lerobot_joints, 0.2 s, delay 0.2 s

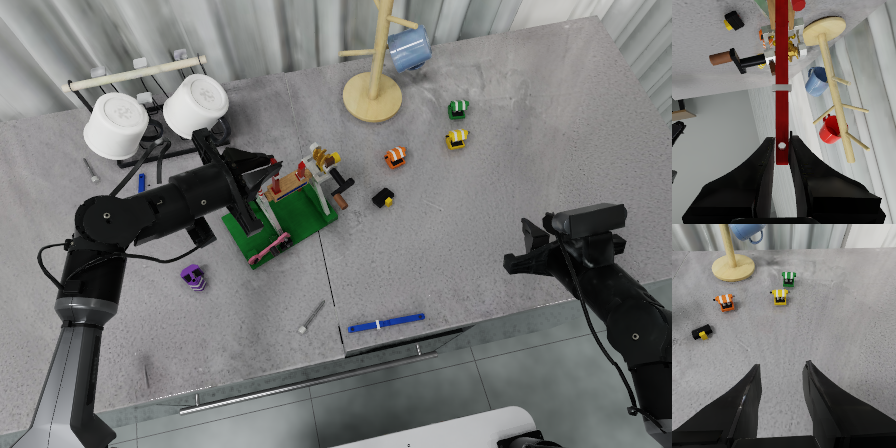R joints -18 62 -49 28 29 -31, 327 -337 178, 82 0 -57, 0 -100 0, 32. L joints -14 110 -106 -61 55 -97, 467 31 244, 42 -83 -37, 90 36 23, 10. Camera 141 -2 759, 39 -7 -92, -20 -98 -1
{"right_j1.pos": -18.4, "right_j2.pos": 62.2, "right_j3.pos": -49.4, "right_j4.pos": 28.0, "right_j5.pos": 28.5, "right_j6.pos": -31.0, "right_grip.pos": 32, "left_j1.pos": -14.4, "left_j2.pos": 109.8, "left_j3.pos": -106.1, "left_j4.pos": -61.4, "left_j5.pos": 55.4, "left_j6.pos": -97.1, "left_grip.pos": 10}

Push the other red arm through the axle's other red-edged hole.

{"right_j1.pos": -18.4, "right_j2.pos": 62.2, "right_j3.pos": -49.4, "right_j4.pos": 28.0, "right_j5.pos": 28.5, "right_j6.pos": -31.0, "right_grip.pos": 33, "left_j1.pos": -14.8, "left_j2.pos": 109.1, "left_j3.pos": -104.4, "left_j4.pos": -60.9, "left_j5.pos": 54.2, "left_j6.pos": -95.8, "left_grip.pos": 0}
